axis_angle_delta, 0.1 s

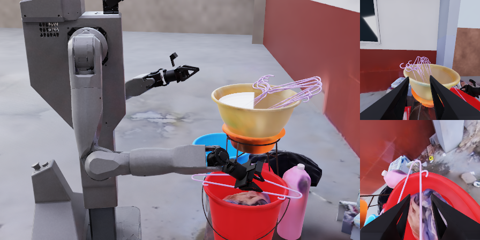R 637 -457 330, 82 -1 -58, -40 -73 -55, 44. L 474 95 653, 89 -37 28, -39 -92 2, 45. Camera 162 -1767 1090, 12 93 -34, 99 -13 0

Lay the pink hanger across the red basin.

right position: -1.7 -0.7 3.6; rotation: 0.93 -0.35 0.13 0.4; gripper: 4.6
left position: 0.0 0.0 0.0; rotation: 0.14 0.97 -0.22 0.1; gripper: 4.6
